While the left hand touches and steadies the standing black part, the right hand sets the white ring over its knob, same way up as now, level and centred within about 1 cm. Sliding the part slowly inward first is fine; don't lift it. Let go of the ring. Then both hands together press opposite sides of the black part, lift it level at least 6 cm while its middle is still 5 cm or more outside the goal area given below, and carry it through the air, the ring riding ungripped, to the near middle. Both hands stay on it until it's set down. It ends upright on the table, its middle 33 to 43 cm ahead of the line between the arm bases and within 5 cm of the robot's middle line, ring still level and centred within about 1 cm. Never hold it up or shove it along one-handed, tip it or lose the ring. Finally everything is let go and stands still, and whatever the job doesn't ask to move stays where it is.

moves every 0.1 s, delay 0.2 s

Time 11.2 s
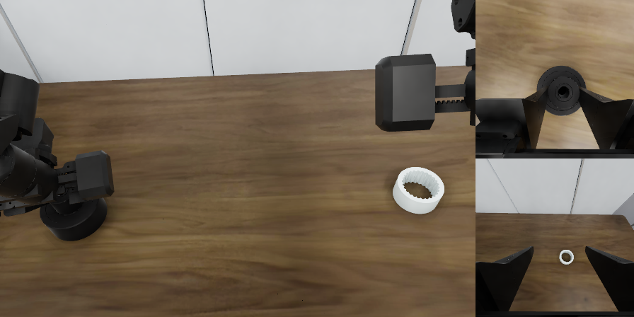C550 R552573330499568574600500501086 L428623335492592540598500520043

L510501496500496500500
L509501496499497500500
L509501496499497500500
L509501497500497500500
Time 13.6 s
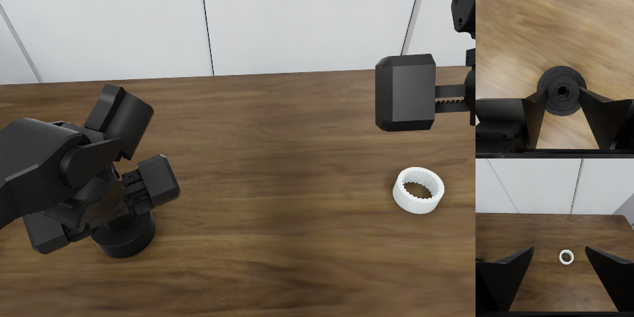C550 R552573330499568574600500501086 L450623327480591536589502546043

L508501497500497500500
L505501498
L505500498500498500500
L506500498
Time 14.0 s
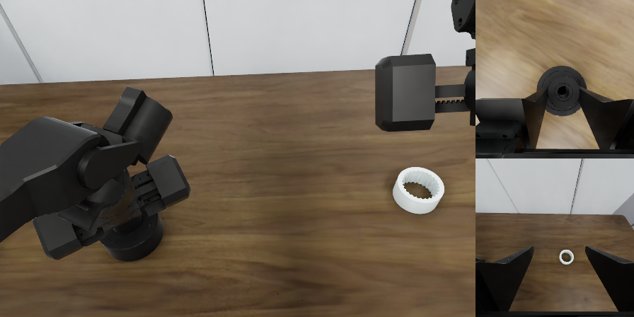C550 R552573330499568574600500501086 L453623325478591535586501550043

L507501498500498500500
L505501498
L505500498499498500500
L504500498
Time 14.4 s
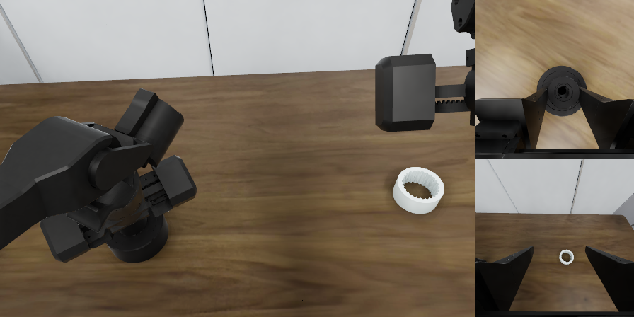C550 R552573330499568574600500501086 L455623325477591535585501552043

L504500498500498500500
L504501498
L505500499
L505500499500499500500
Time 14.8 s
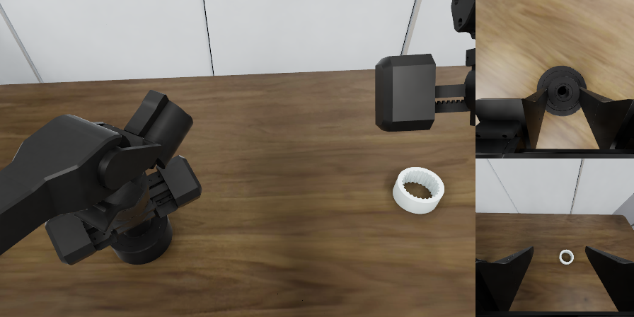C550 R552573330499568574600500501086 L457623324476591534584502554043

L504500498500498500500
L504501498
L504500499500498500500
L504500499
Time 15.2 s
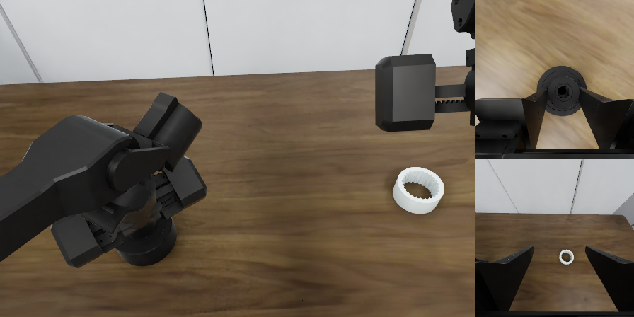C550 R552573330499568574600500501086 L459623323476591534583502555043

L503501499
hold
hold
hold
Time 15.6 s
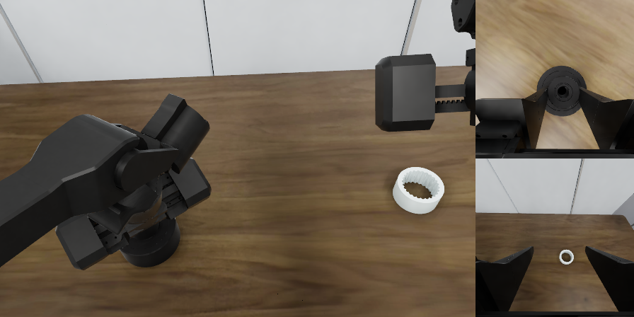C550 R552573330499568574600500501086 L460623323475591534582502557043

hold
R501505503
R504520512498499499500
R509539521496498499500
R513557526494496499500
R517570524494496500500
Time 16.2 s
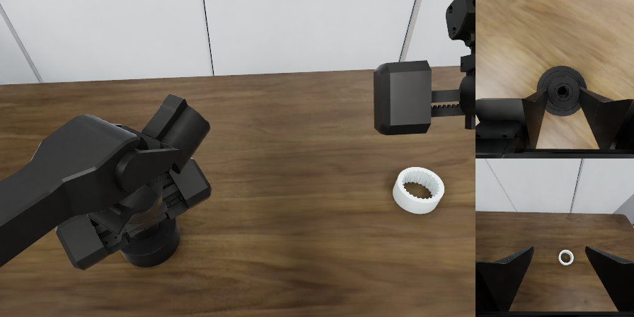C550 R554581334499570572600499502086 L460623323475591534582502557043

R519577518494496500500
R519577510494496500500
R517568503495496500500
R512553498497497501500
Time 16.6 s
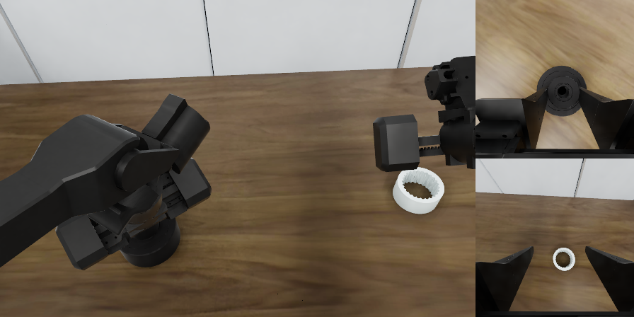C550 R561610340495576565600500507086 L460623323475591534582502557043

R507533497
R502513498
R500502500
hold
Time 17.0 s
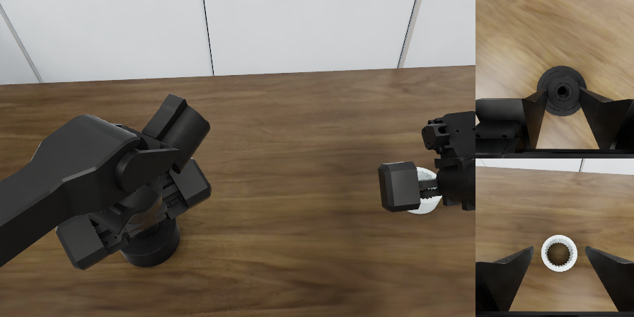C550 R565625339493577563600501510086 L460623323475591534582502557043

hold
hold
R500500500 L500500500500499500529
R500501501 L500500499500499500529
R500502501 L499498500498498498519
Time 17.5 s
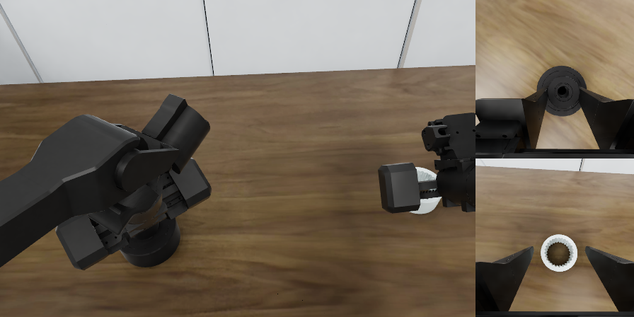C550 R565625339493577563599501510086 L460623323475591533582502557052

R500503502 L498497500497496497500
R500505502 L497498501494493494500
R500506501 L497499500492490492500
R500506501 L496498500491488490500
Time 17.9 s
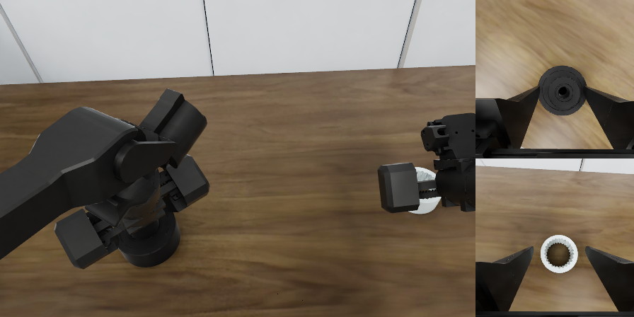C550 R565626340493577563599501510086 L459623323476593528580502561071

R500506501 L495498500491487490500
R499506501 L495499500491487489500
R499506500 L495500501491487488500
R500506500 L495499501491487487500
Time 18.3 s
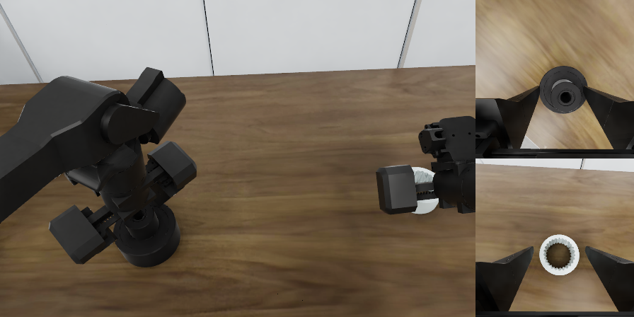C550 R565628340492577563599501510086 L458622323487598513568500573071

R500506500 L495499501491486487500
R500506500 L494500500491486487500
R500506500 L494500501492486487500
R500506500 L493500501493486487500
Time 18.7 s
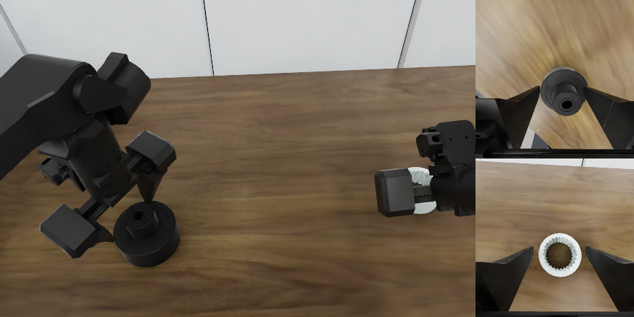C550 R565630341493577563599501510086 L455623324503600499552499585071

R500505500 L493500501493486487500
R500503499 L496500501496491492500
R500503499 L496500501497492492495
R500504500 L496500501496492491495
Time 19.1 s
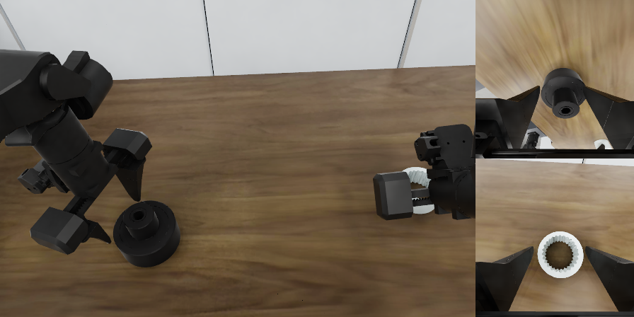C550 R565631341492577563599501510086 L452623324520598492536500593071

R500504500 L495500501496491491490
R500504499 L495501501497492493490
R500503499 L496501501497492493495
R500502500 L495500501497492493490
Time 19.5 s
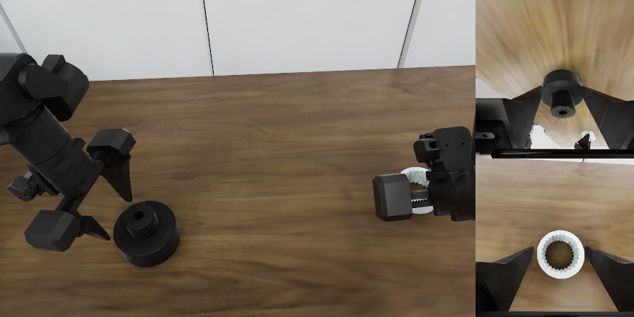C550 R565632340492577563599501510086 L451623325531595491526501596049

R500502500 L496500500497493493490
R500502500 L498500500498496496490
R500502500 L499502500
R500502500 L499503500500499500490
